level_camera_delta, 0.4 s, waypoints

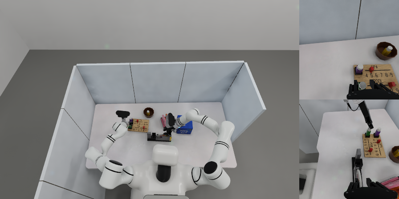R 93 1229 550, -49 87 2, 6 1 100, 25. L -192 1278 656, 5 84 54, 99 1 -10, 37. Camera 1381, -1 82 57, 100 2 0

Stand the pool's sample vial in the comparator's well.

R500499501500500500502 L503537499500500500501
